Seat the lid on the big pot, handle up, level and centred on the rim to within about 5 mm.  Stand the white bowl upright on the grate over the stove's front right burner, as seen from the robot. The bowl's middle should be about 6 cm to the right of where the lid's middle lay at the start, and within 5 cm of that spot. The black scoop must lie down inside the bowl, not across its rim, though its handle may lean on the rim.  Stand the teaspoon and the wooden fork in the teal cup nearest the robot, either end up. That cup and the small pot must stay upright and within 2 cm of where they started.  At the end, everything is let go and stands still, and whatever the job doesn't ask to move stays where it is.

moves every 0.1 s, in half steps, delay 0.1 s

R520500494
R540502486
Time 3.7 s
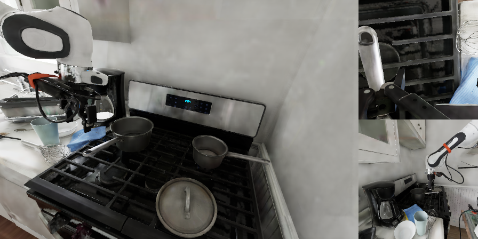C527 R415575362487599496410490543088e353460281

R584502473500498500500
R626502461502496500500
R666502451500492498500
R688504445500488498500
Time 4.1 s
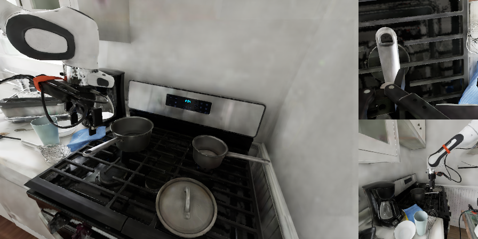C527 R427575357486599498410488543088e357461284

R696506443498484496500
R698506443498480494500
R696506445498478494500
R696506447498476494500
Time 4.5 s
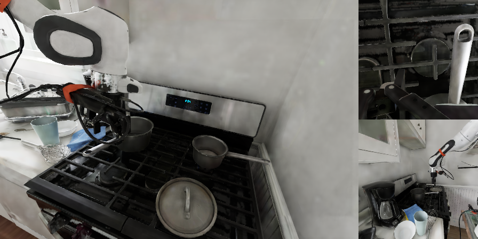C527 R454575346490599498407491536088e366462292

R694504449500476494500
R694504449502474492500
R694504447502472492500
R696504445504470492500
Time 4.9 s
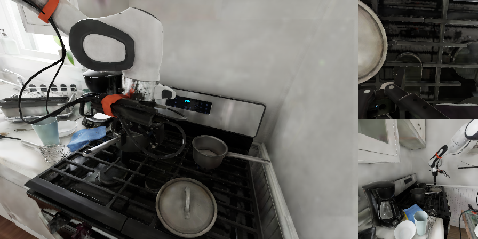C527 R476575338494600498404495526088e376466300

R684502449504472492500
R670502453504474492500
R632502467502478496500
R600502481502482498500
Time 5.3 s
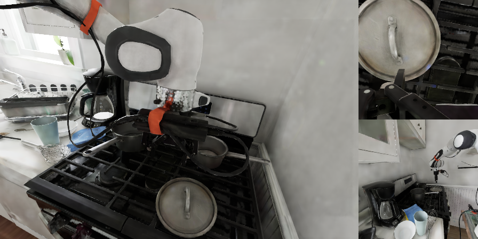C527 R503576327500600499401500513088e389473306

R564500498502488500500
R538498508502492502500
R522494512502494502500
R514494512
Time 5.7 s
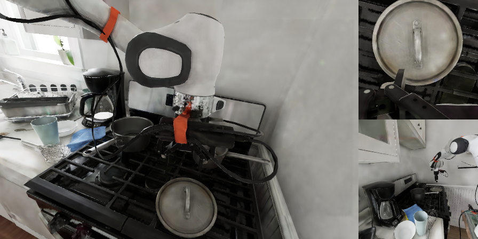C527 R510577326501600499400501509088e395477308

R512492508
R510494506
R510496504
R508498502
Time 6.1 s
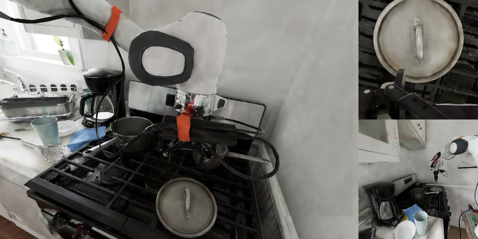C527 R510576326500600499400500508088e395478308

R506500502
hold
hold
hold
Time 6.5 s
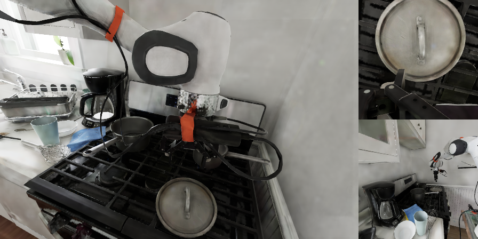C527 R511576327500600500400500507088e396479309

hold
hold
hold
R504520494500500500460
R512542490500498500460
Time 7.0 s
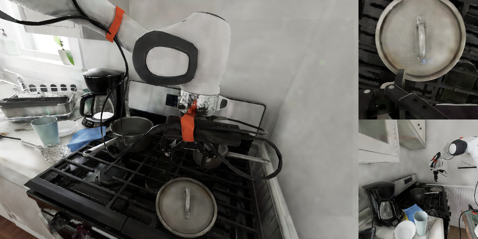C527 R511576327500600500400500507086e397479309

R522576484500496500464
R532606480500494498475
R534614482500494496485
R530614488500496496495
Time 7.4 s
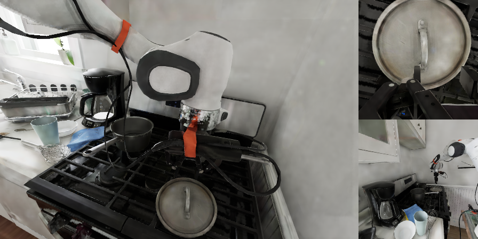C527 R513585325498600500400498506050e400482309

R522592496
R516572500
R514540504500498494500
R512516504500498494500
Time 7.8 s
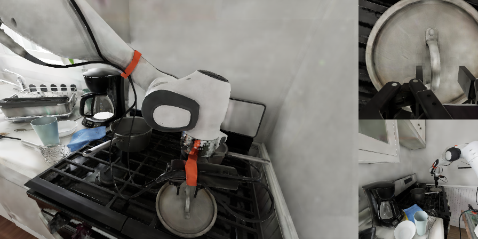C527 R514601323497600500400497505048e406488311

R512502502500498494500
R510496502
R510498502500498494460
R508498500500500494460
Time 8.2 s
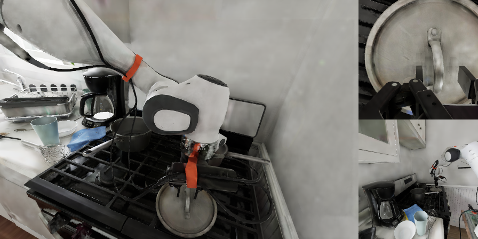C527 R515601324498600500400498504044e406489312

R506500500500500496460
R502502500500500498466
R498502500500500500476
R496502500500500500486
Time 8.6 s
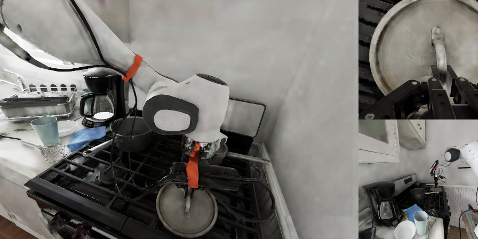C527 R516601324500600500400500504012e406489312

R496502500500500500488
R496502500500500500488
R496502500500500500488
R496502500
R496502500
R496502500
R496502500
R496502500
R496502500
R496502498
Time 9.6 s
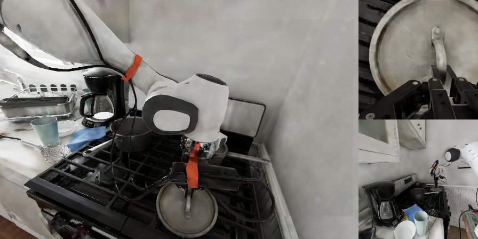C527 R516601324500600500400500504012e406489312

R496502500
R496482500
R496460500
R486420510500492502490
R474378518500484502490
R446362540498466502490
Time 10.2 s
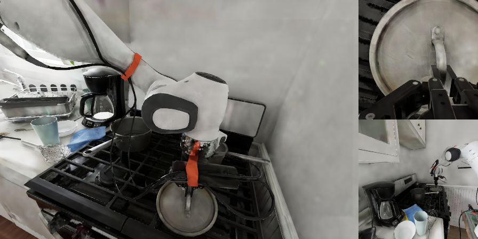C527 R516599325500600500400500503012e405487311

R420360559498450504490
R393378577496436504490
R377394585496428506490
R371408585494424506490
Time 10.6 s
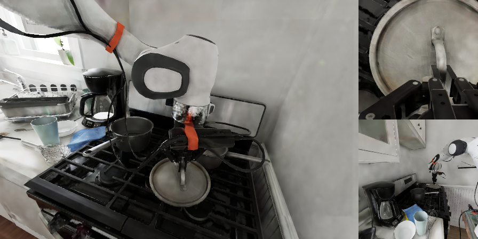C527 R507582335500600500403500478012e396479309

R371412581494422506490
R373416577494422504490
R377418577492422504490
R377422577492422504490
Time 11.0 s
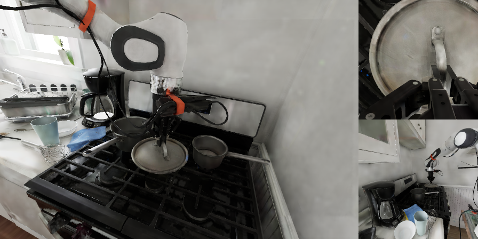C527 R487572353498600498422497437012e383471307

R379426577490422502490
R381434579490422502490
R385442581488424502490
R395454575488432500490
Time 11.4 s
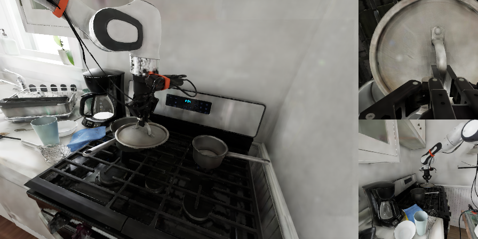C527 R468565370498600494454494411012e375467306

R410466567488438500490
R436478546488454500490
R460484526490468500490
R486482502492482498490
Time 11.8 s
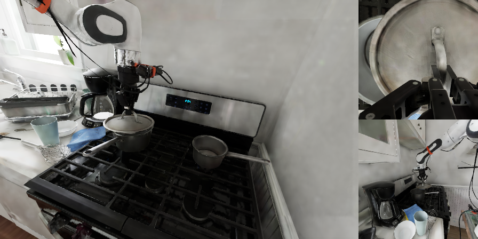C527 R454564382500600491480491402012e371466306

R502480488494492498490
R512478482494498498490
R512476484
R512474484
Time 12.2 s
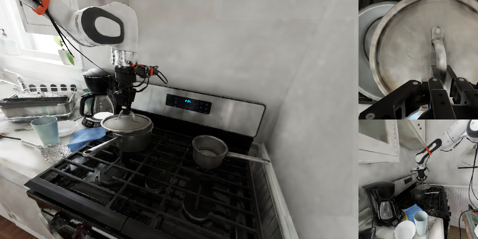C527 R453565382501599490484490402012e370466307

R512474484
R512476486
R510480492
R506486498
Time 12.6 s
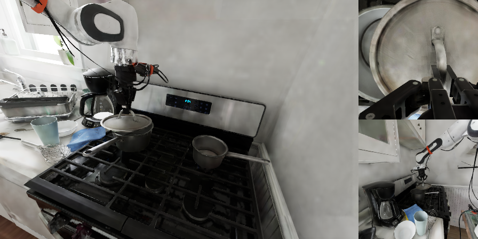C527 R453563380501599488484489402012e370465306

R502494504
R500500506
R500504506
R502506504
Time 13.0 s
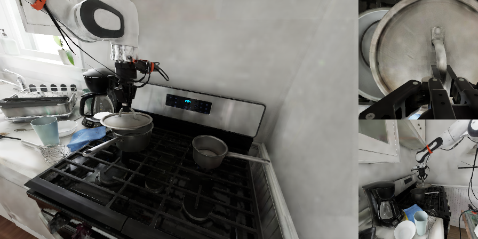C527 R454561380501599488484488402012e370465306

R504506502
R504506502
R504506502
R504504502
R504502502
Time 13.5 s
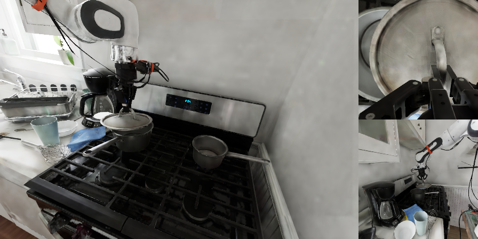C527 R454562380501599487484488402012e370465306

hold
hold
hold
hold
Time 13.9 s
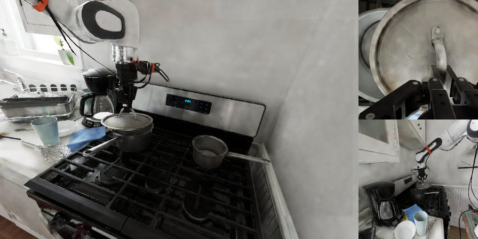C527 R454562380501599487484488402012e370466307

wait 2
R498508518
R496516534
R494528558
R491536574
R491540580
R493540578
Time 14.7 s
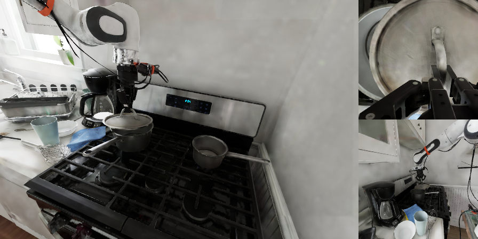C527 R453565387502599486485487402012e372468311

R498534564
R500528550504504500490
R500524538506504500490
R498522534506504500490
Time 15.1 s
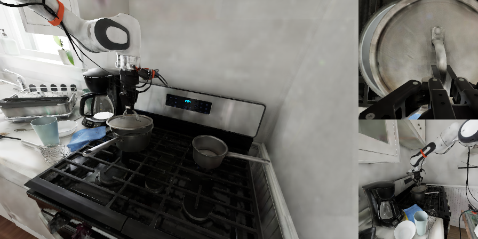C527 R453570394502599486486486402012e375470316

R496524532506504500490
R492524532506504502490
R492524528508504502490
R494524524512506502490
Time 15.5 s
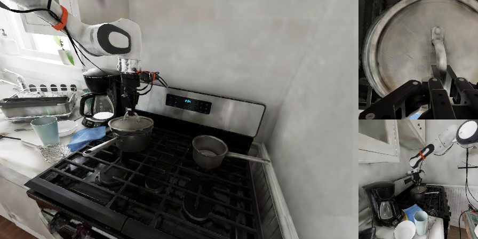C527 R453573396502599486486486402012e376472318

R494524518518506504490
R492524510522506504490
R490522500524504504490
R490522492524502506490
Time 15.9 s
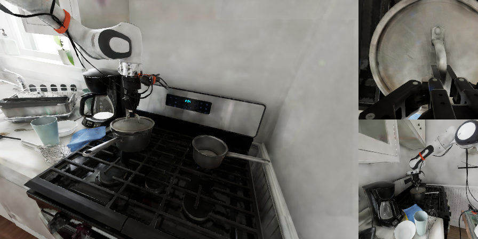C527 R454576399502600491485491402012e376472319

R486516490518500504490
R486512492514500504490
R484510494510500504490
R484508496508500504490
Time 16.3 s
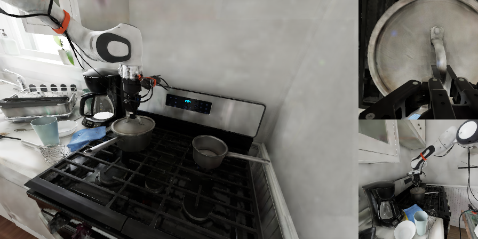C527 R454577398501600496484497401012e376471317

R484508496508500504490
R484508496508500504490
R484510494508500504490
R484508494
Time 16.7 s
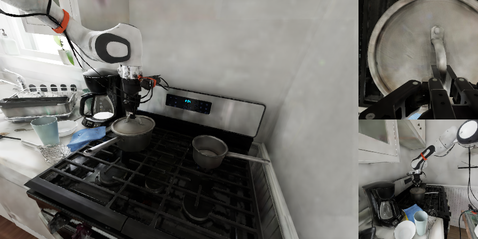C527 R454577398501600499484499401012e376471316

R486510494
R490508498
R494502500
R496502498
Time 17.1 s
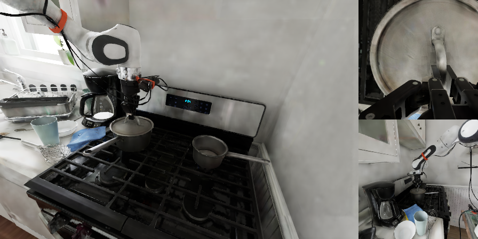C527 R453578398500600501484501401012e375470315

hold
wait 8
R498500498498500500530
R498500498498500500530
R498500498498500500529
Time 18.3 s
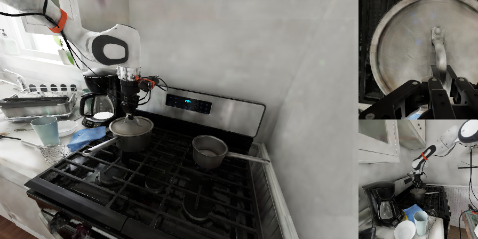C527 R452578397499600500484500401018e375470315

R508492506500500498519
R512468508502502496528
R512448508502502496518
R490424506502506498540
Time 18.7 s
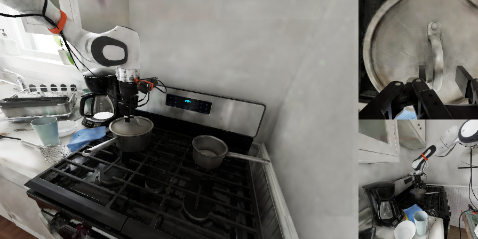C527 R451578397498600500484500401052e374469314

R468410504502508500536
R422424503502516504525
R384446503504524508516
R348468499504530510506
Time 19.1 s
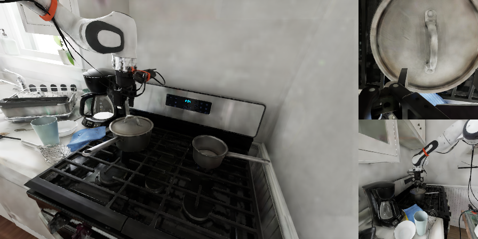C527 R443568398496600501479500402087e370467310

R328484491504534512500
R318486485504536512500
R316484483506538512500
R320480483506538512500
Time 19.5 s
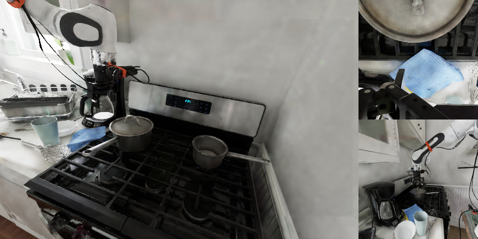C527 R420566399489599502467498406087e362463303

R324480483506540512500
R326478485506540512500
R328478487508542512500
R330474491508544512500
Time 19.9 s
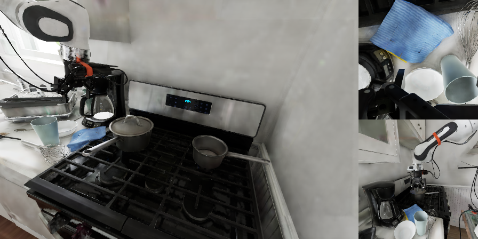C527 R388564397479598506449494414087e352461291

R332472493506544512500
R336468493506546514500
R338466495506546516500
R356466497506544516500
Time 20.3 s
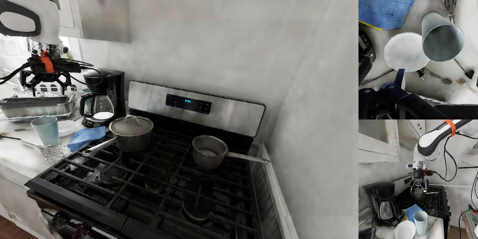C527 R361560396471595511434488426087e345461280

R372466497504542516500
R408472499504534512500
R438478504504526508500
R472486506504518504500
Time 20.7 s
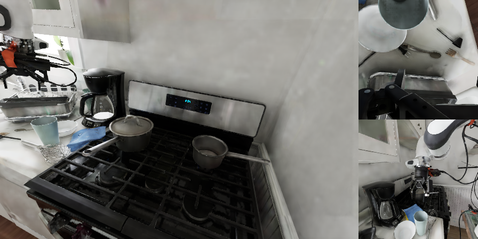C527 R342555395465592516425482437087e341462272

R492492508504514500500
R502496510504510498500
R504498512504508498500
R504498512504506498500
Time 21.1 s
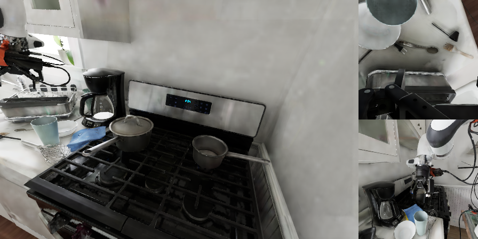C527 R341555394464592516423481439087e340462270

R504496512504506498500
R502496510
R500498506
hold
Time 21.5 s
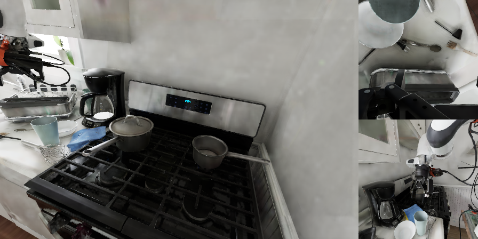C527 R341554396465592519421482441087e340462270

hold
hold
hold
hold
R494514500498492498460
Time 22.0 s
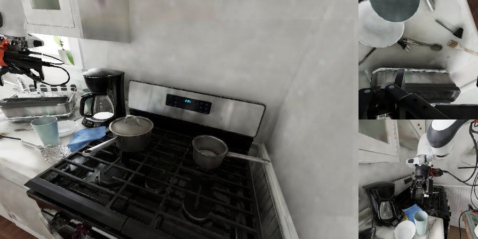C527 R341554396466592519421483441087e340462270

R486528500498484494460
R470560502496466488460
R460590506494450480460
R448618510492436474461
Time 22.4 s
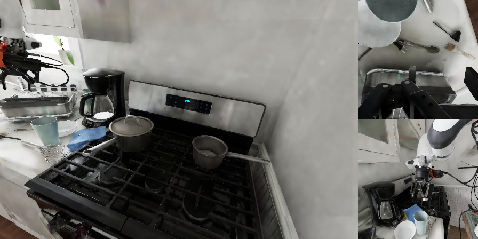C527 R337559395467593515426485434052e341462273

R438634514492428470472
R430640513494422470482
R424640513496420470492
R420636511498418470500
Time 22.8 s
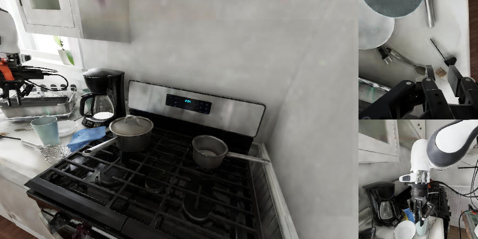C527 R329575395478597505447492415024e343461283

R418632509500418470500
R420616509500426474500
R424604509502432478500
R442578512502448484500
